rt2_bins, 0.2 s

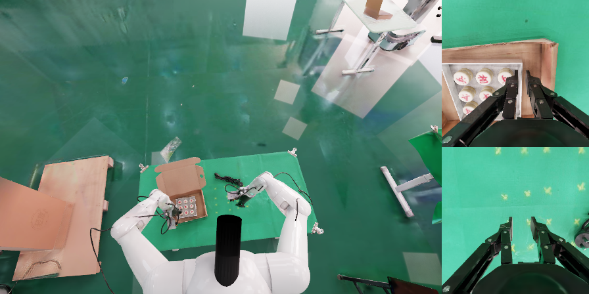R 379 -106 65, 0 28 -96, 100 0 0, 31. L 335 301 33, -2 0 -100, -7 100 0, 12. Camera 55 0 1442, 48 -2 -88, -7 -100 -2

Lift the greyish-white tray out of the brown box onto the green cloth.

0 128 128 128 128 128 128 179 128 128 125 128 128 128 225
